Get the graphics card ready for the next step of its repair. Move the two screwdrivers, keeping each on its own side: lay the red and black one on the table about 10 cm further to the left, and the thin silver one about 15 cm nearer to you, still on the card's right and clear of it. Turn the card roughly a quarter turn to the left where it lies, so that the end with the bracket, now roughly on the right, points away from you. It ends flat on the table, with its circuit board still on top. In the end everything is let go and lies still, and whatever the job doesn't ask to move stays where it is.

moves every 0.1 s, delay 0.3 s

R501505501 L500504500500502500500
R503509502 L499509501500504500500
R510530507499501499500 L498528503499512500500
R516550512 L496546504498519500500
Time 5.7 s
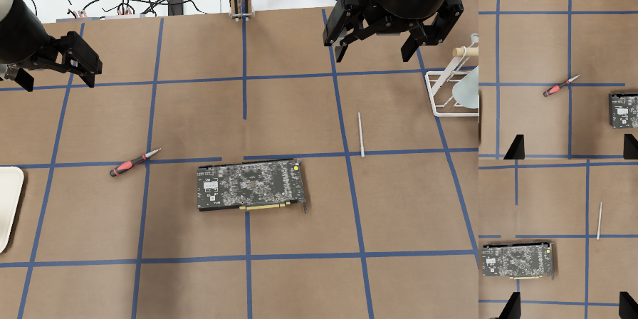C565 R543604335493600507600506502088 L430609332500599514600500504088

R523572518498502498500 L494566506496527500500
R528588521498503498500 L493581507495532501500
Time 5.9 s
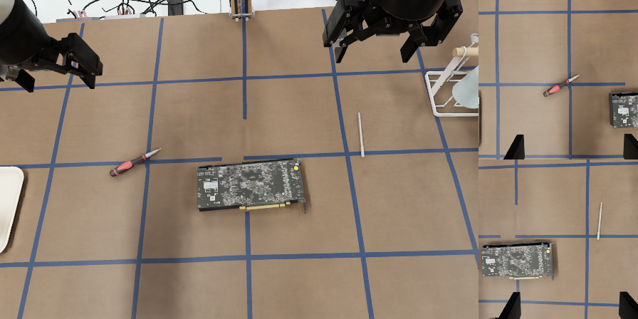C565 R543605336493600507600506502088 L430611332500599514600500501088

R531597523497503498462 L492590508495536501469
R533603524497503498462 L491595508495538502469
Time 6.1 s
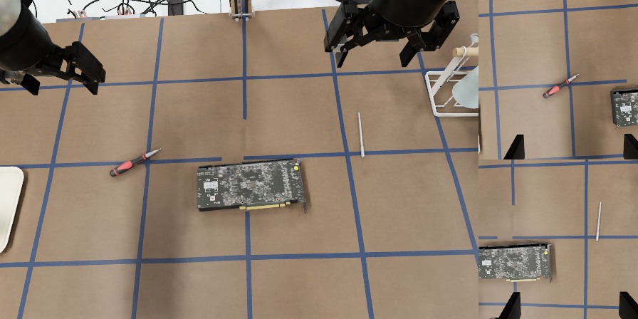C565 R545611337494600507600506502088 L430617333501599513600500493088

R534605524497503498462 L491597508495540502469
R535607525497503497490 L491598508495540502490
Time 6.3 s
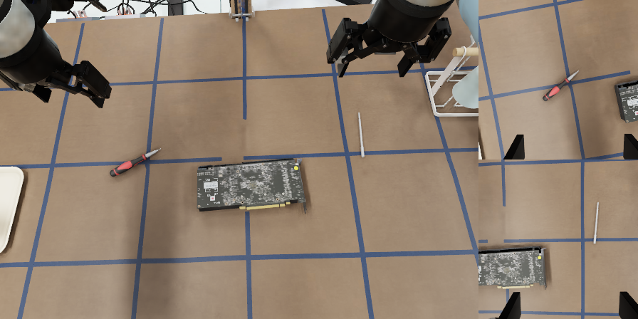C565 R548622340495600506600505500088 L429627334502599510598500479088

R535607525497503497474 L491599508496540503475
R535607524497503497489 L490599508496540503489
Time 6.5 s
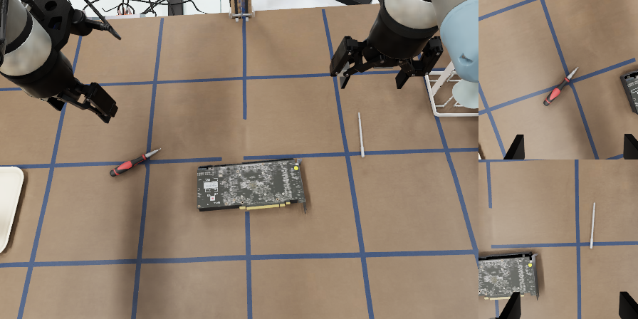C565 R552635343496600504600504499077 L428639335503600508593500463082

R533604523497503498500 L491596507496539503500
R532601522497503498500 L491593507496538504500
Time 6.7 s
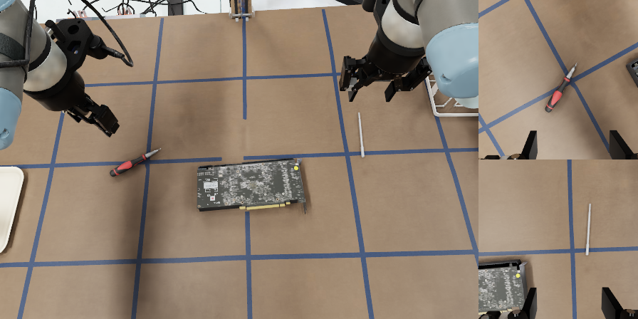C565 R556648347497600503600503498050 L427650336503600505585500448057

R527584519498502498500 L492578506497532503500
R522569515 L493563505498526503500
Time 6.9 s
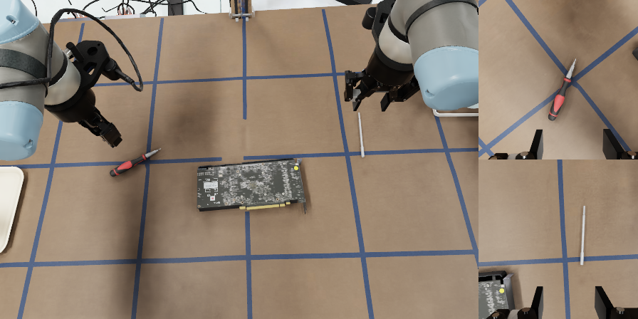C565 R561661350498600502600502496050 L426662337503600503575500434057

R515547510 L496543503499517502500
R510529506 L497527502499511501500
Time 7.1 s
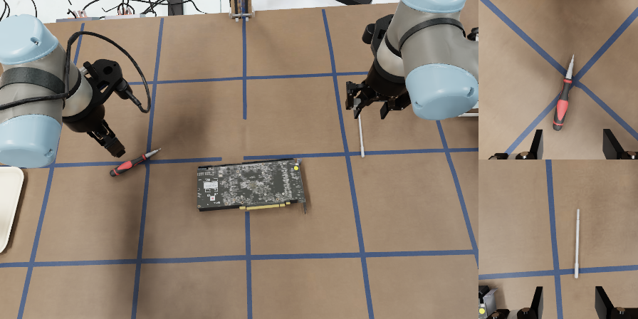C565 R564672352499600501600501495051 L425673338502600501564500423056

R506516503 L499515501500506501500
R503508501 L500507500500503500500
